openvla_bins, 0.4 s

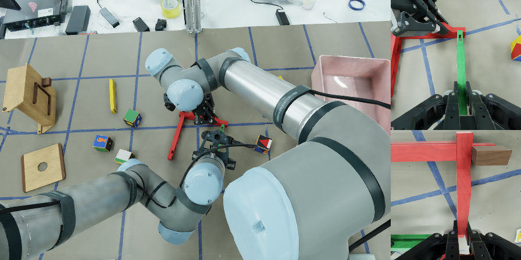R 64 -40 856, 52 46 72, 26 -89 38, 15. L 67 83 787, 17 -9 98, 96 22 -14, 14. Camera 801, -4 -41 -91

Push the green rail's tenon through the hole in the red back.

128 128 128 128 128 128 1 128 129 131 128 128 128 0
